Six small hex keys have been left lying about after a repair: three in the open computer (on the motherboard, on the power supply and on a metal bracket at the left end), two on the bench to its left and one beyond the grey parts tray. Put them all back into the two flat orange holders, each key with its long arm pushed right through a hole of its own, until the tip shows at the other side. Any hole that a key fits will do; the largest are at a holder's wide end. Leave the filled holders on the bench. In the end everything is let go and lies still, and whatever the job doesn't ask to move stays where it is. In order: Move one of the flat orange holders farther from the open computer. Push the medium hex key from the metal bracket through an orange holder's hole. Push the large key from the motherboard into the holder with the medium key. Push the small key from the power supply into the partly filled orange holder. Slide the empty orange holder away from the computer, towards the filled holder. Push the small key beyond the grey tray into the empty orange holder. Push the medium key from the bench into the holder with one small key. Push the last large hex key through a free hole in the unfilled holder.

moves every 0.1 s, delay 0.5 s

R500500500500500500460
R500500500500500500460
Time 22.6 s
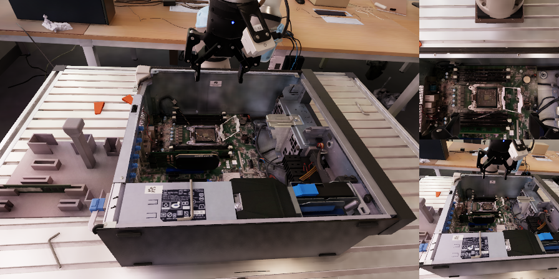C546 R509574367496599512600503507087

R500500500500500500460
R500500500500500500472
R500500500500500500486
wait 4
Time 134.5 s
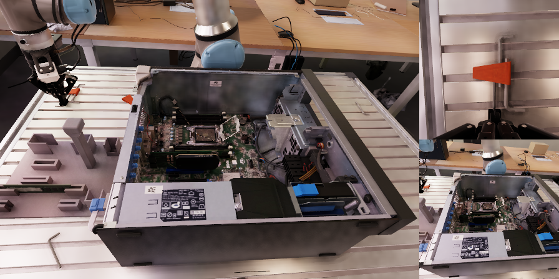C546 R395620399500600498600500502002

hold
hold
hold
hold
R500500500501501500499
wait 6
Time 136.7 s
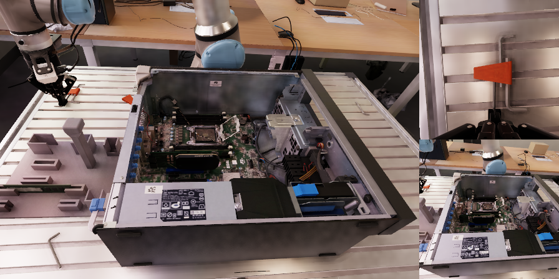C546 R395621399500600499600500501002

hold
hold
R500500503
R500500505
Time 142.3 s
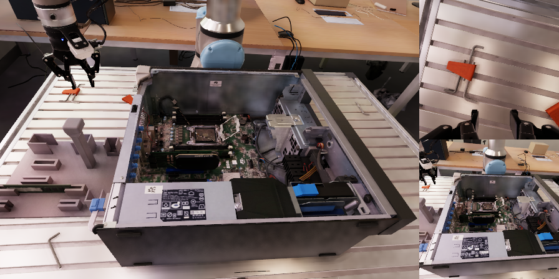C546 R417606403500600500594500535044

R517502500500493500500
R505501500
hold
hold
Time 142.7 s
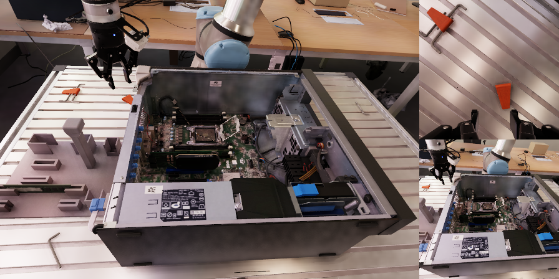C546 R444602401500600500573500569044

hold
R498505502
R490517507
R482532513
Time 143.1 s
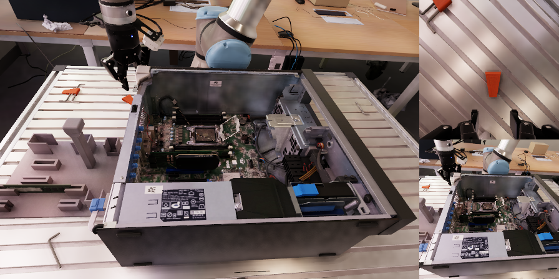C546 R450602401500600500566500576044

R479541517
R483540518
R489528514
R495514507
R498503502
hold
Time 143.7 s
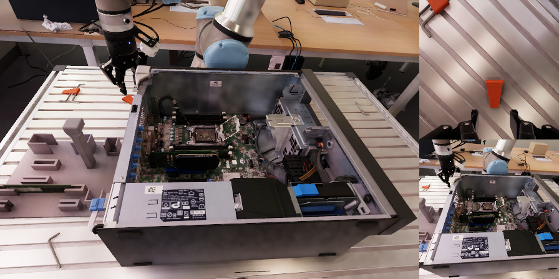C546 R447609404500600500566500576044

hold
hold
R500501500
R500502500
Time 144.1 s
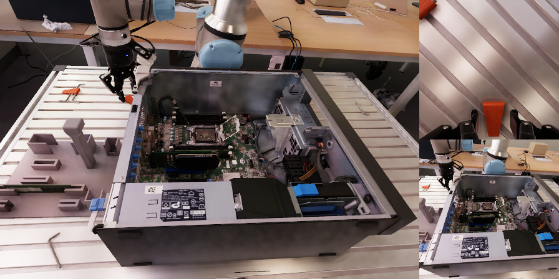C546 R443618408500600500566500576044

R500503500
R500503500
R500503500
R500503500
R501504500
R501504500
R501504500
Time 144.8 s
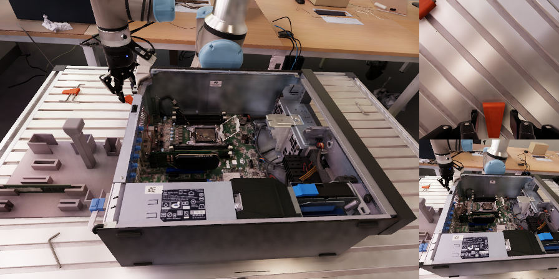C546 R443619408500600500566500576044

R500503500
R500503500
R500502500
hold
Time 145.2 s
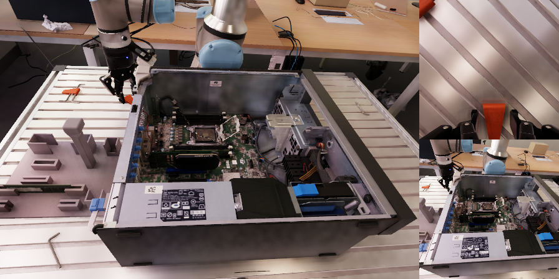C546 R443620408500600500566500576044

hold
hold
hold
R500500500500499500460
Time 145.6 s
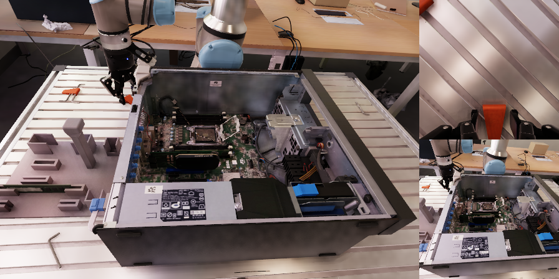C546 R443621408500600500566500576044

R500500500500499500460
R500500500500499500460
R500500500500500500471
R500500500500500500474
R500500500500500500474
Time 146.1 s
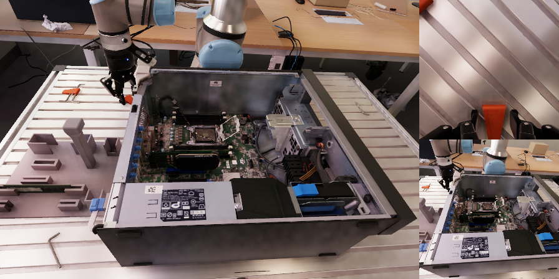C546 R443621408500600500566500576044

R500500500500500500474
hold
hold
hold
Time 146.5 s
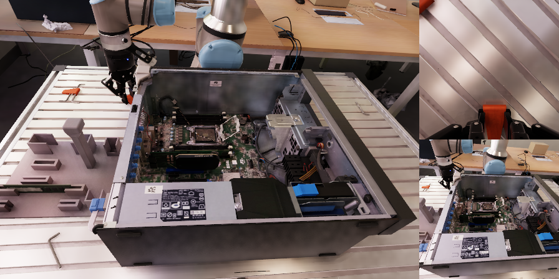C546 R443621408500600500565500576027

hold
R500493500
R500486500
R499487500500478501490
R499494500500457501490
R499499500500440500490
R500500500500440500490
R500500500500461500490
R499500500500483501490
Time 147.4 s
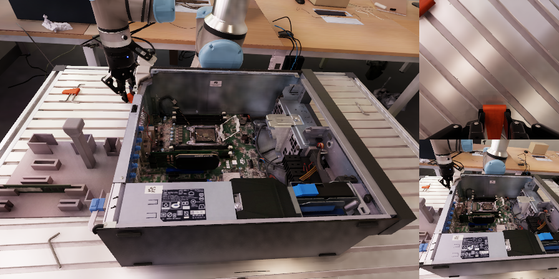C546 R443618408501600500563500577027

hold
hold
hold
hold
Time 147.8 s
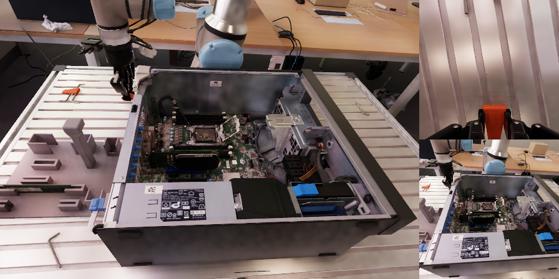C546 R443618408500600500502500600027

R484500508
R450504531500499500490
R421509557
R427511559500498500490
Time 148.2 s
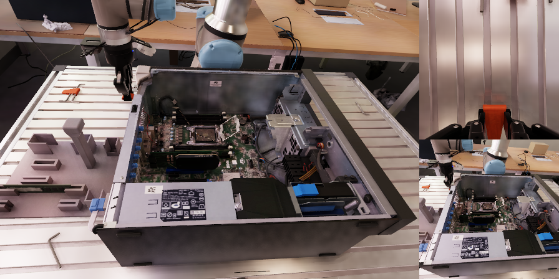C546 R443618408500600500495500600027

R461507535
R489502510
hold
hold
hold
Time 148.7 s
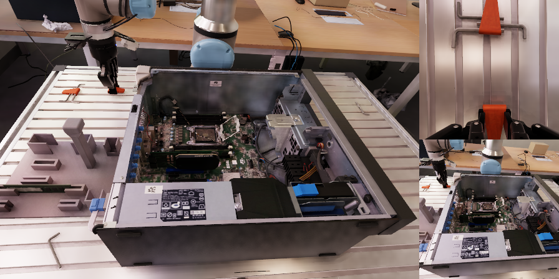C546 R425620421500600500494500600027

R499500500500500500514
R499500500500500500509
R499500500500500500509
hold
hold
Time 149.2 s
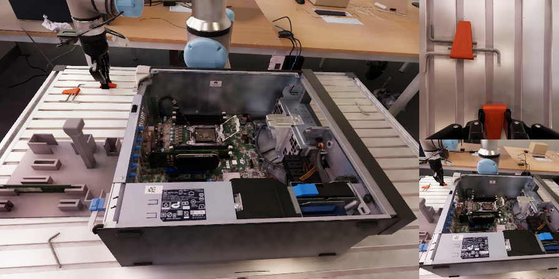C546 R419621426500600500493500600027

hold
hold
hold
hold
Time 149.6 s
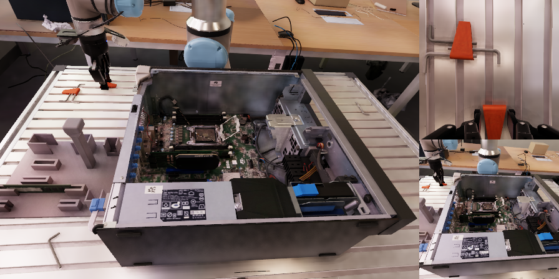C546 R419621426500600500493500600037

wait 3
R500486500
R500472500
R497468494500495500500
R494476489500491500500
R492483484500487500500
R492483484500487500500
R493483483500487500480
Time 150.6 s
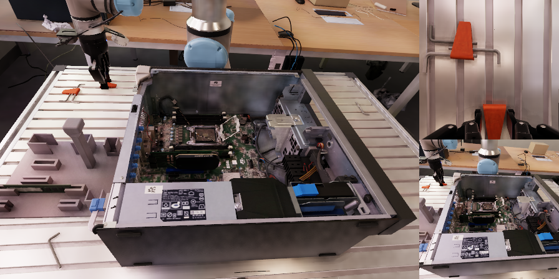C546 R419619426500600500493500600036

R492483483500487500480
R492483484500487500480
R492483484500486500494
R493483484500486500500
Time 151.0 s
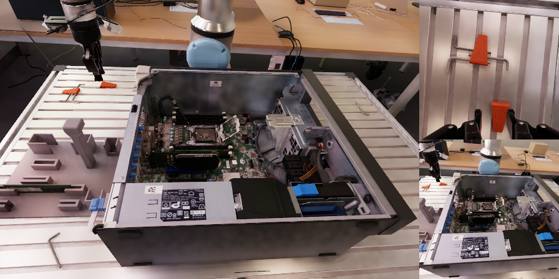C546 R417610422500600500482500598036

R492483483500487501500
R492483483500487501500
R492483483500487500500
R493483484500487500500
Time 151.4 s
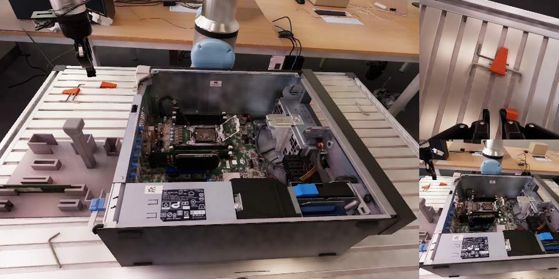C546 R414604417500600500466500594016

R492484484500487500500
R493484484500487500500
R492483483500486500500
R496489490500491500500
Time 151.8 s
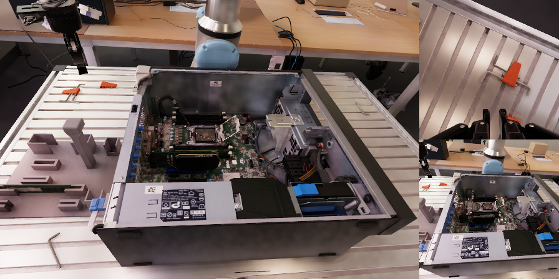C546 R411598411500600500451500587015

R498496495500496500500
hold
hold
hold
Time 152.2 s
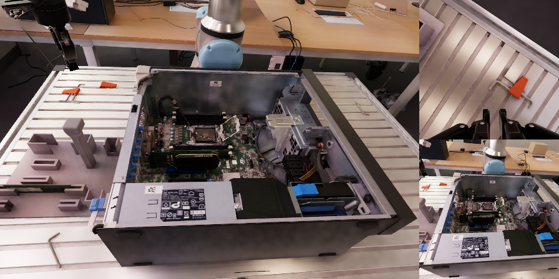C546 R409592405500600500438500578015

hold
R498500495500497500500
R494499478500489500500
R488500453500476500500
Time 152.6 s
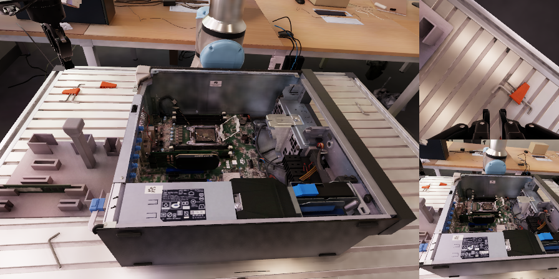C546 R408590403500600500433500575015

R485501425500464500500
R488505402500455499500
R497510382500448500500
R511516369500444499500
R527522362500443500500
R542525365500445500500
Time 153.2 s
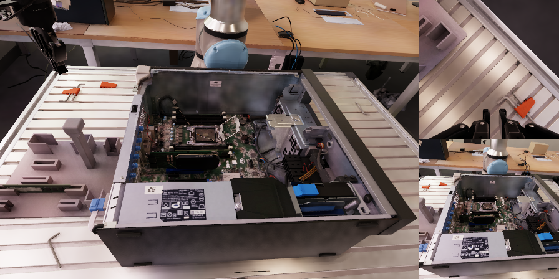C546 R405590393500600500421499561015

R554528376500449500500
R556527395500456500500
R550523419500466500500
R535516450500479500500
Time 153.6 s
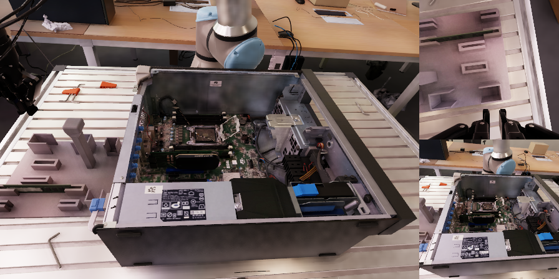C546 R405594351500600500400500501015

R516507478500491500500
R504502494
hold
hold
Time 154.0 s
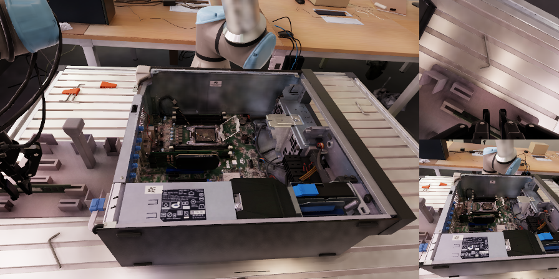C546 R422603308500600500417500444015

hold
hold
R504515495
R511542486500499500500
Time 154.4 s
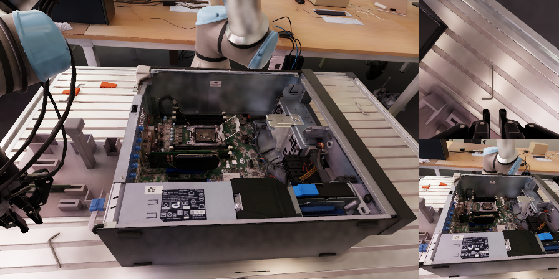C546 R428606299500600500425500433015

R515553483
R511537490
R504512498
hold
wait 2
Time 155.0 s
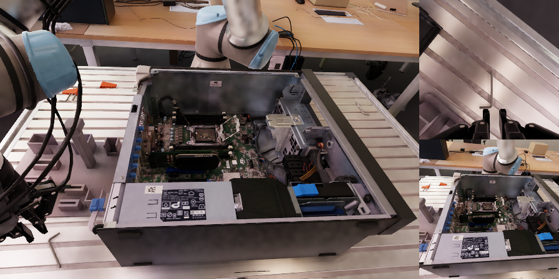C546 R430614296500600500426500433015

hold
hold
R499501500
R499502500
R500503500
R500503500
R500504501
R500503500
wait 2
